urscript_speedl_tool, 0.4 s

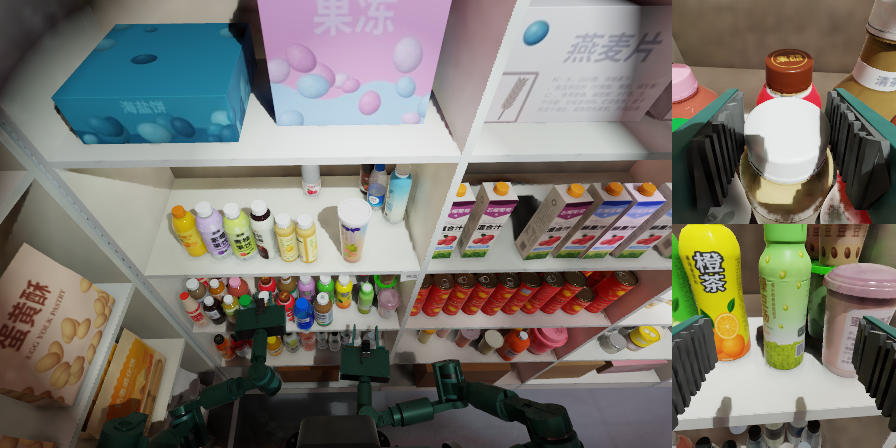R 96 1146 456, 7 14 99, 100 -1 -7, 66. L -250 1085 552, -12 35 93, 99 1 13, 39. Camera 1257, 0 78 62, 100 0 0

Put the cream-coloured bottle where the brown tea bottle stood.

speedl(in_tool([0.000, 0.001, 0.003, -0.01, 0.00, 0.00]), a=5) # right
rq_move(45) # right
speedl(in_tool([0.000, 0.000, 0.000, 0.00, 0.00, 0.00]), a=5) # left
rq_move(194) # left
